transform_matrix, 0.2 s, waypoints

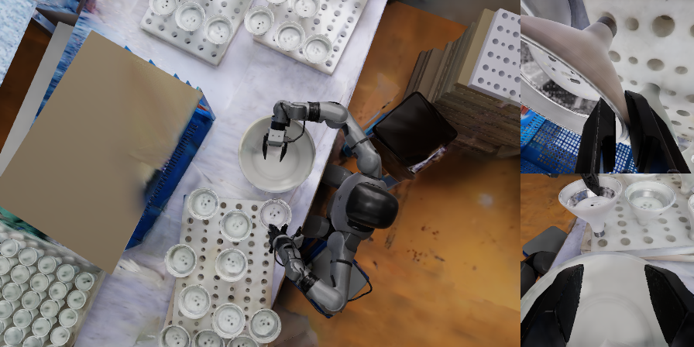R 314 -59 243, -17 88 -43, 98 18 -2, 49. L 239 174 177, 50 -34 -80, -7 90 -43, 9. Camera 297 104 1504, 3 -8 -100, -94 -34 0
right matrix: -0.063 0.983 -0.174 0.314 0.429 0.184 0.884 -0.059 0.901 -0.019 -0.433 0.243; gripper: 0.049
left matrix: -0.861 -0.071 0.504 0.239 -0.271 0.902 -0.336 0.174 -0.431 -0.425 -0.796 0.177; gripper: 0.009

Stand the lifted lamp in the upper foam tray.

right matrix: -0.063 0.983 -0.174 0.314 0.429 0.184 0.884 -0.058 0.901 -0.019 -0.433 0.244; gripper: 0.050
left matrix: -0.861 -0.062 0.505 0.239 -0.264 0.903 -0.339 0.173 -0.435 -0.426 -0.794 0.169; gripper: 0.000
